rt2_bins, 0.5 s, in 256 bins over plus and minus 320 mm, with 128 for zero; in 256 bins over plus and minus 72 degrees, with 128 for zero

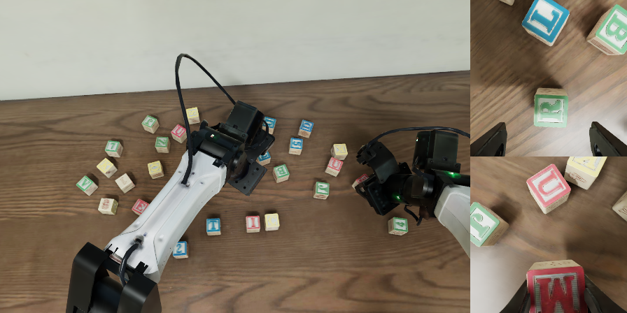R 418 -309 69, 42 23 -88, 49 -87 0, 30. L 465 -43 72, 24 -20 -95, -66 -75 -1, 57. Camera 168 -15 749, 45 -2 -89, -7 -100 -1

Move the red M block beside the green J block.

0 128 127 124 128 128 128 215 129 129 123 128 129 126 100
